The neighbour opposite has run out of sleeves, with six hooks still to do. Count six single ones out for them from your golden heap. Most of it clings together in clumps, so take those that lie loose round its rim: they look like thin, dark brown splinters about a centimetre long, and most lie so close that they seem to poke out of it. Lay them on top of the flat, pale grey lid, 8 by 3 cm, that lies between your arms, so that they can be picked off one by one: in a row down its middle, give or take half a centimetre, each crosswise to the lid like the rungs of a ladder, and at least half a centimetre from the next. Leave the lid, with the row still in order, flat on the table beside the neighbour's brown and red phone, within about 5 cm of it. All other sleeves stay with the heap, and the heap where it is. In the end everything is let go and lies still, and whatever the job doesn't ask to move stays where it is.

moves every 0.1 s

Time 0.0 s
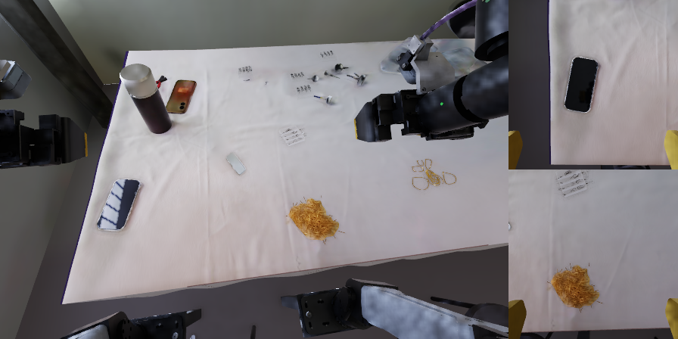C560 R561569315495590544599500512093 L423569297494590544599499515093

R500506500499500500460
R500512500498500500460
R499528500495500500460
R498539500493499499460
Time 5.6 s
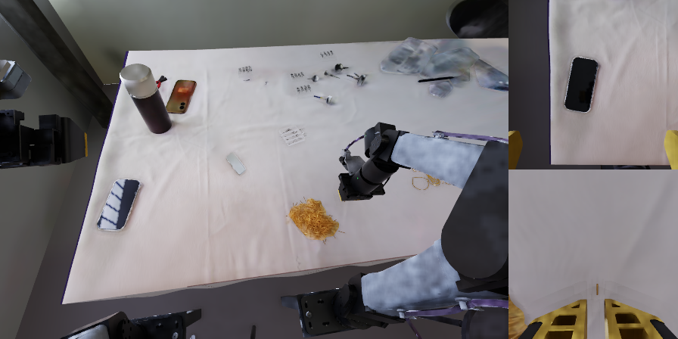C560 R574640313500600500600500509007 L423569297494590544599499515093

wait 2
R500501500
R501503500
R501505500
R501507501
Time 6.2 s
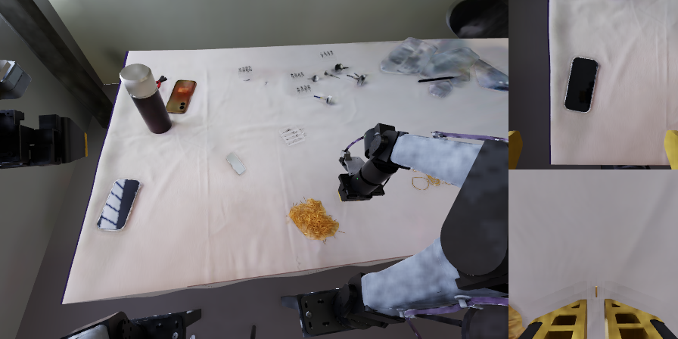C560 R574641313500600500600500508007 L423569297494590544599499515093

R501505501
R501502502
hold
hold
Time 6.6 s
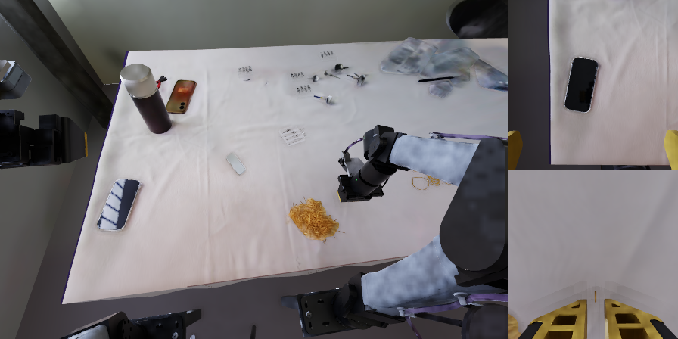C560 R575642313500600500600500508007 L423569297494590544599499515093

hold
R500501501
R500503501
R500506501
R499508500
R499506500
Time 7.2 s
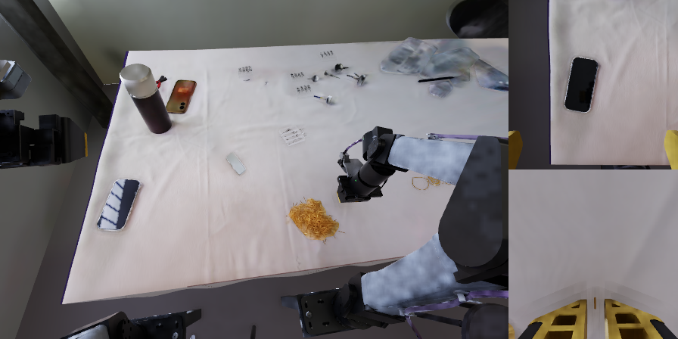C560 R575644313500600500600500508007 L423569297494590544599499515093

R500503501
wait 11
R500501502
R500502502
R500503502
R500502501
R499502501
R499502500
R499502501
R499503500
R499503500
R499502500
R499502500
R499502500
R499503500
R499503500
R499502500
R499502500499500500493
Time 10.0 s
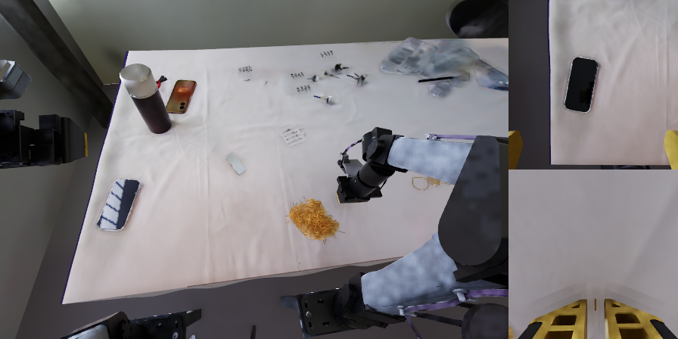C560 R575644313500600500600500508004 L423569297494590544599499515093

R499503500499500500493
R499502500
R499502500
R499502501
R499495501
R499488501
R499481501
R499474501
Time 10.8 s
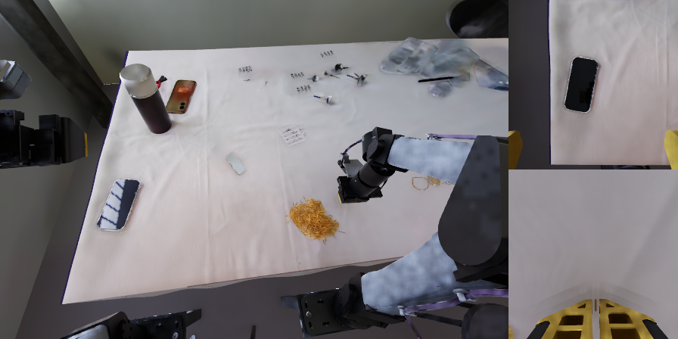C560 R575644312500600499600500508000 L423569297494590544599499515093

R491470506
R483467510502502500500
R462468518502510500500
R443469525502517500500
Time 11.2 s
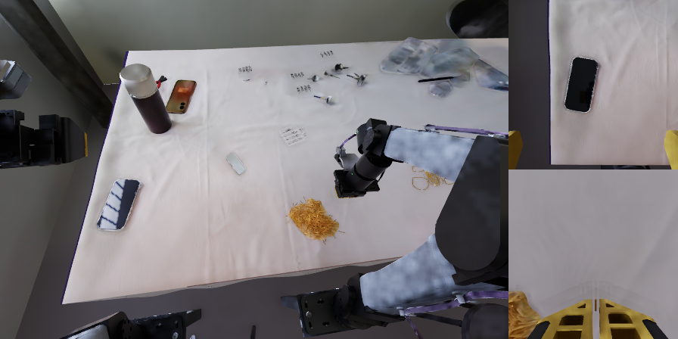C560 R568639316500600499600500507000 L423569297494590544599499515093

R431472531502525500500
R428479531501532500500
R428487528498538501500
R428492525497541501500
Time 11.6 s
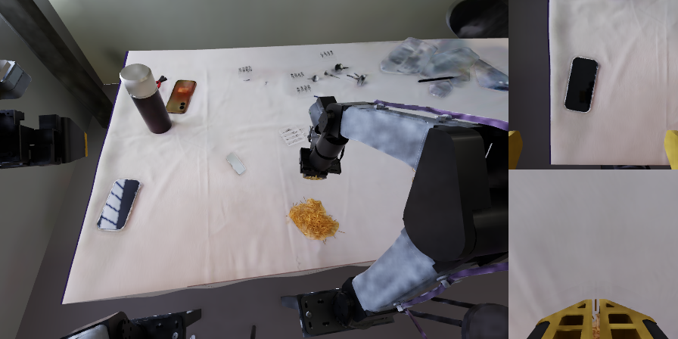C560 R544634327500600502599500487000 L423569297494590544599499515093

R428492525497543500500
R429491525498544500500
R429493525498543500500
R431495523497542500500
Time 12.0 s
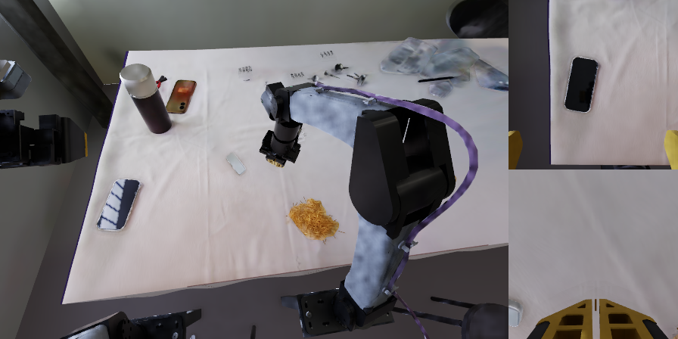C560 R519635338499600503589502454000 L423569297494590544599499515093

R435497521496539500500
R438499517496536499500
R447501512495531498500
R454502508495527498500
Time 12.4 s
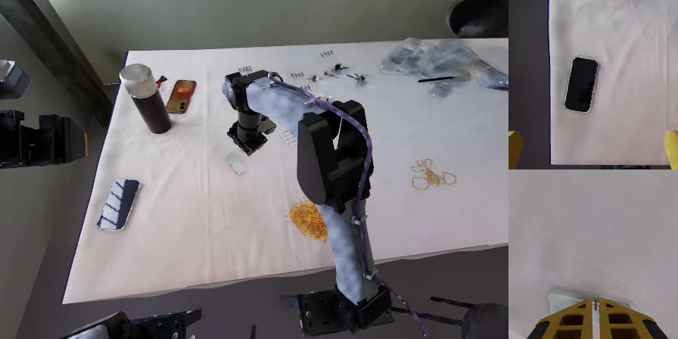C560 R497636348497600505572505430000 L423569297494590544599499515093

R466504502494520497500
R476506497494514497500
R488505492494510497500
R495504489494507497500
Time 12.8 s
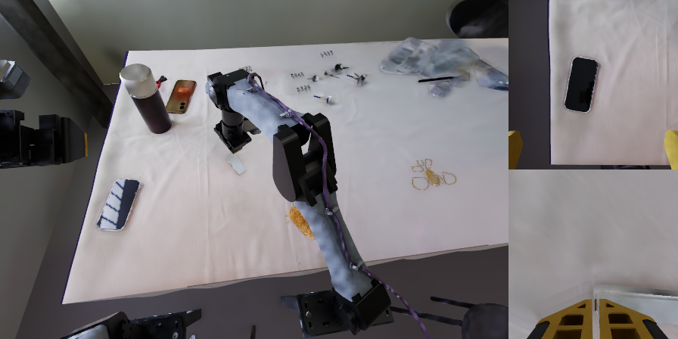C560 R489640351498600503563504422000 L423569297494590544599499515093

R499500488495505497500
R499497490497503498500
R498496491497502498500
R498496491497502498500
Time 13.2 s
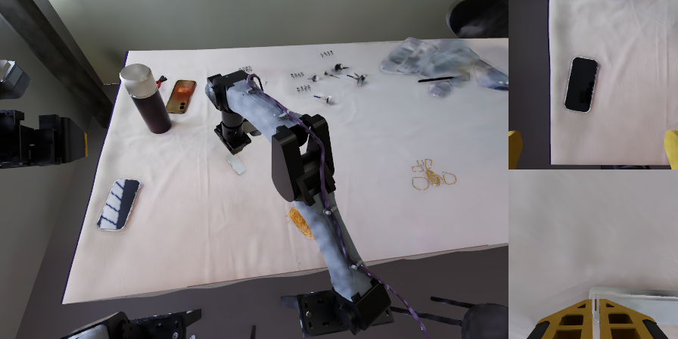C560 R489640350499600502561502421000 L423569297494590544599499515093

R498496491497502498500
R498496492498502498500
R498498492
R499499494
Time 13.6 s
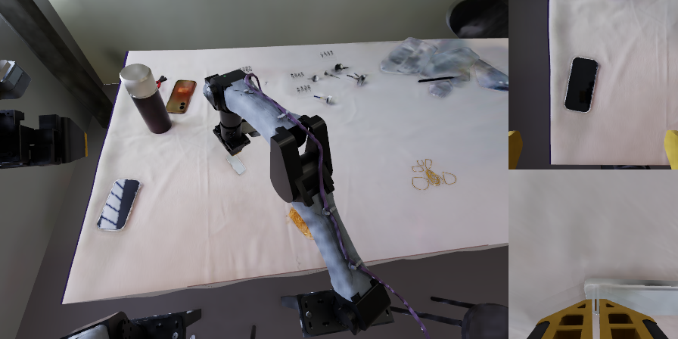C560 R488640349500600500561500420000 L423569297494590544599499515093

R500499497
hold
R501499501
R500499502
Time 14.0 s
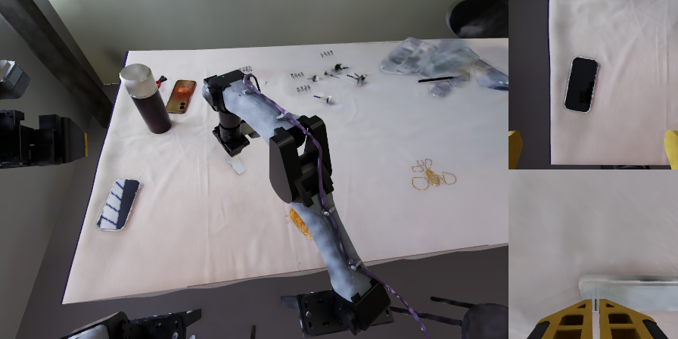C560 R488640348501600499560499420000 L423569297494590544599499515093

R500499502
R500499502
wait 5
R499504499
R496508497499501500500
R497509497
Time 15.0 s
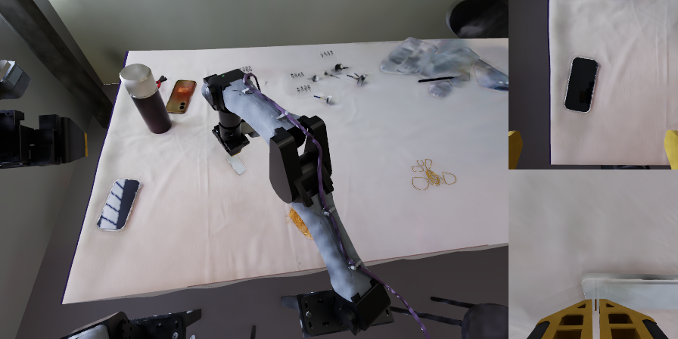C560 R488640348500600500560500420000 L423569297494590544599499515093

R497511497
R496510497
R496511497
R496511498
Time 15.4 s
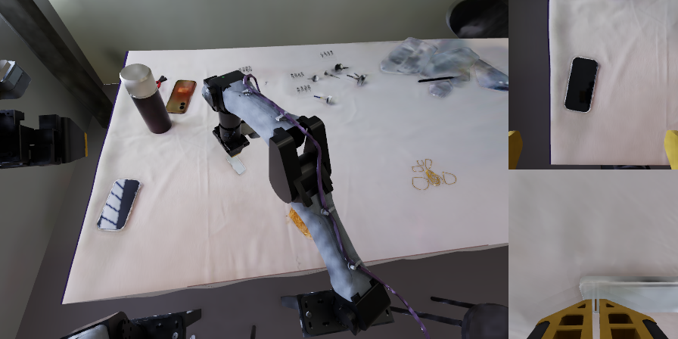C560 R488640348501600499559499419000 L423569297494590544599499515093

R496510498
R496509498
R496508498
R496508498
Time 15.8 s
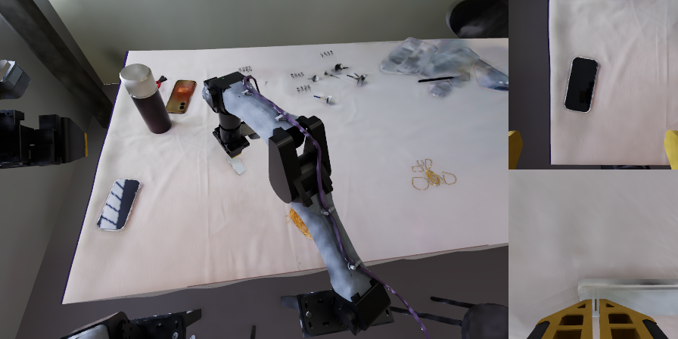C560 R488641348501600499559498419000 L423569297494590544599499515093

R496507499
R496505499
R496503500
R497501500
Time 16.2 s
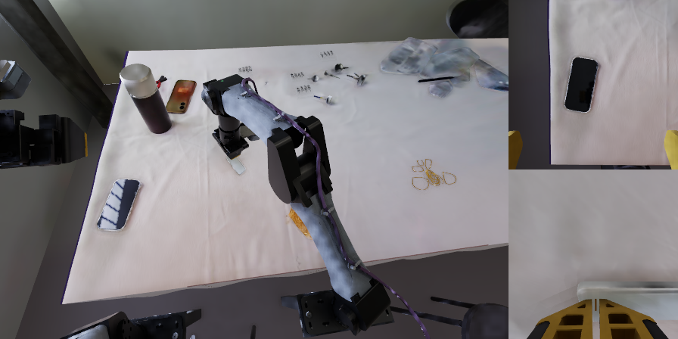C560 R488643347501600499559499419000 L423569297494590544599499515093

R498501500
hold
hold
R500500500501500500514
R500499500501500500508
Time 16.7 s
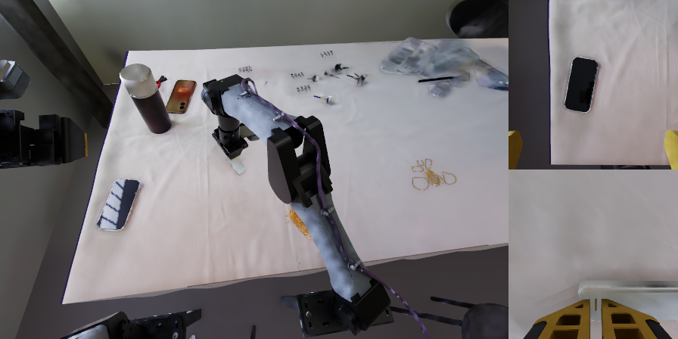C560 R487643347501600499559499419007 L423569297494590544599499515093

R500494500500500500505
R500488500
R501480500502500502500
R501472500504500503500
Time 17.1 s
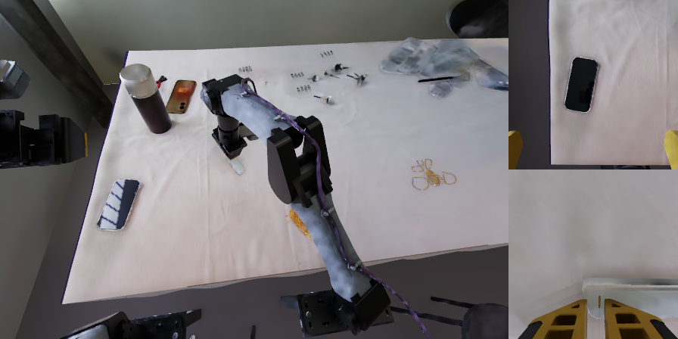C560 R487642348500600500559500419007 L423569297494590544599499515093

R508469496504498502500
R514463493504496502500
R530461486503485502500
R545459481504475502500
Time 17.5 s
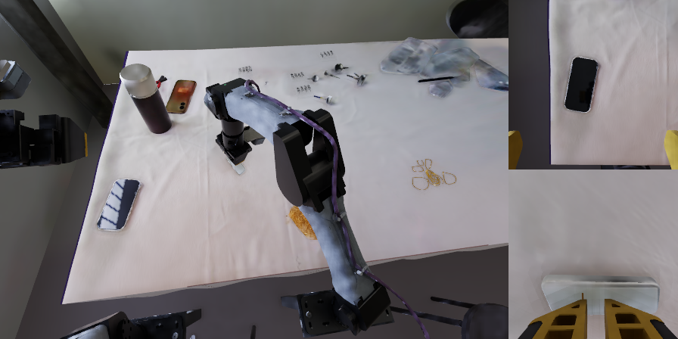C560 R492641340502600496564496424007 L423569297494590544599499515093

R559462475504462503500
R567467477504454504500
R569476479505447505500
R566483478506442505500
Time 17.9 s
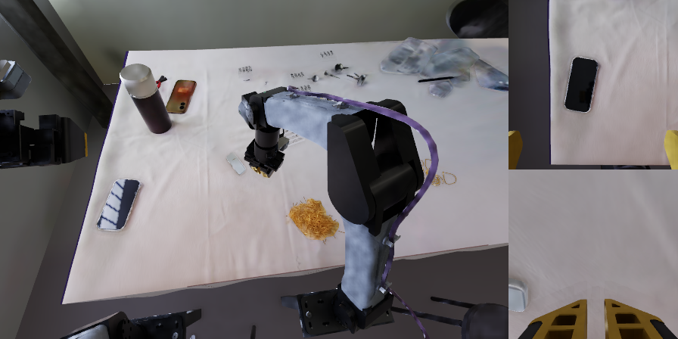C560 R515637327503600492589494454007 L423569297494590544599499515093

R561489478507442505500
R558491480508444506500
R550494487508451505500
R545496491508457505500
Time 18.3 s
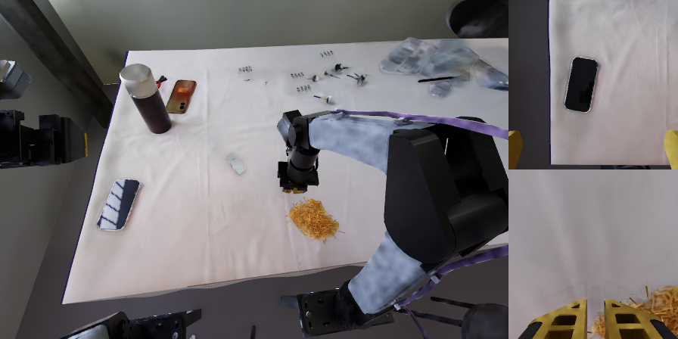C560 R535640315502600492600498499007 L423569297494590544599499515093

R534499497508467504500
R526501500508475503500
R515498506508484502500
R508495511509489501500
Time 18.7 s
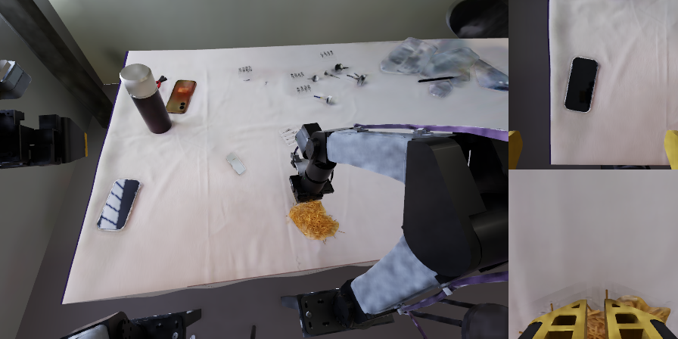C560 R543644311501600493598500520007 L423569297494590544599499515093

R505490513508493501500
R505490512507496501500
R504490512507497501500
R505490511506498500500
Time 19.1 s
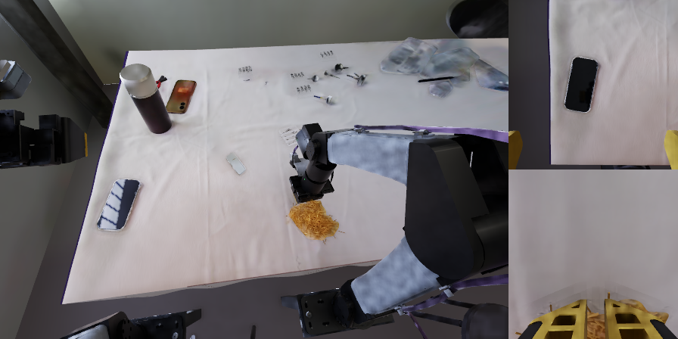C560 R543644312501600494597501523007 L423569297494590544599499515093

R505489510506499500500
R505489510505499500500
R504490509505499500500
R502492506503499500500
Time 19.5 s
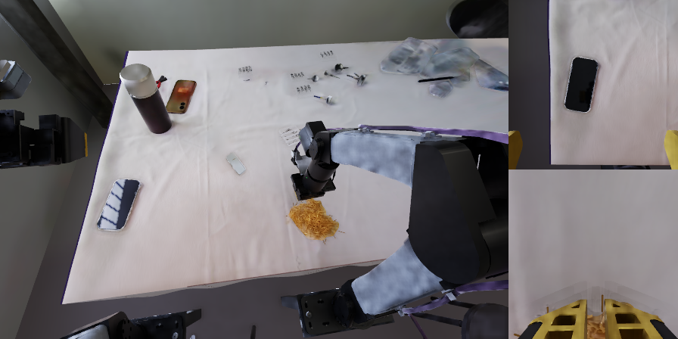C560 R543643314500600498597501524007 L423569297494590544599499515093

R501494504
R501496502
R501497502
R501497502
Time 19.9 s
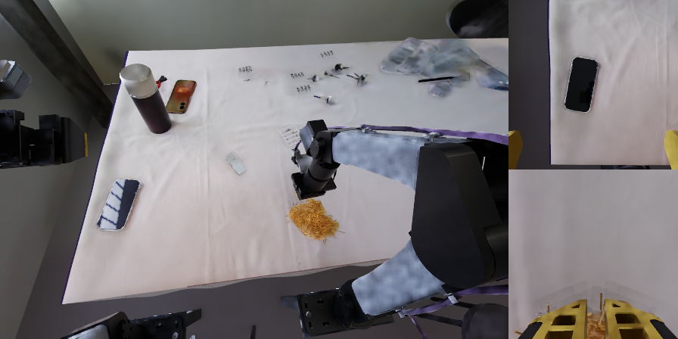C560 R543642314500600499597501525007 L423569297494590544599499515093

R501498502
R500498502
R500498502
R500498501
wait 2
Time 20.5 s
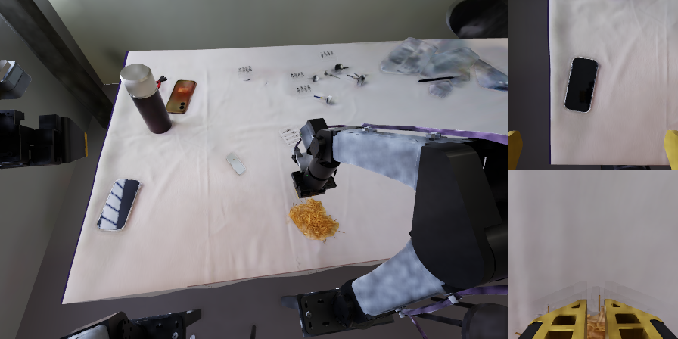C560 R544642315500600500597500525007 L423569297494590544599499515093

R500500498
hold
hold
hold
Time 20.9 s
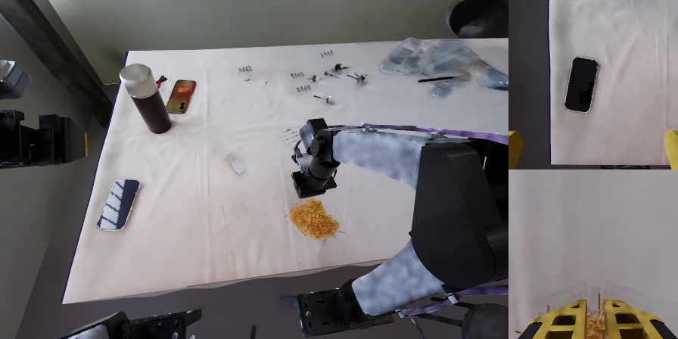C560 R544642315500600500597500525007 L423569297494590544599499515093

R502503499
R503506500
R503507500
R503509500
R502511500
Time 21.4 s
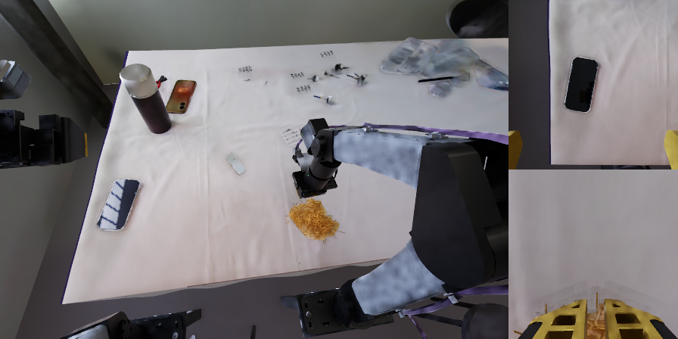C560 R544642315500600499597500524007 L423569297494590544599499515093

R501513500
R501513500
R501513499
R501513498
